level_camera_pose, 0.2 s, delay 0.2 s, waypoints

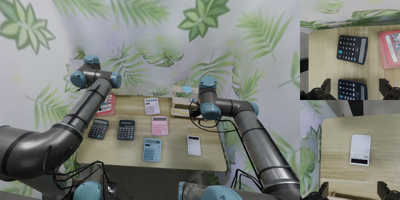R 336 743 465, 21 98 -1, -98 21 3, 88. L -295 742 557, -1 98 -22, 4 22 98, 88. Camera 986, 2 77 63, 100 -2 0
R584686366521598499402521503088 L426685389499598478504522598088

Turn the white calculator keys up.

done
